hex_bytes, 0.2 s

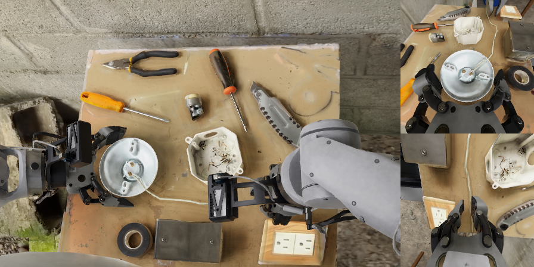R -76 925 178, -42 91 -1, -3 -1 100, 16. L -308 926 246, 91 40 12, 13 0 -99, 120. Camera 956, -19 93 30, 98 20 0

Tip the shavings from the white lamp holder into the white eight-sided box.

8117FD7BF800800800DC48097F87C0800800800001
